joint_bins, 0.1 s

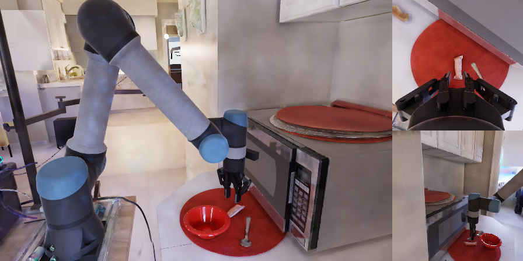R joints -182 -71 122 -140 -90 -36, 489 118 76, -1 1 -100, 56 -83 -1, 34. Camera 258 -603 552, 14 94 -30, 99 -15 -2

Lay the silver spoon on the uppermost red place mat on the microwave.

128 128 128 128 128 128 103
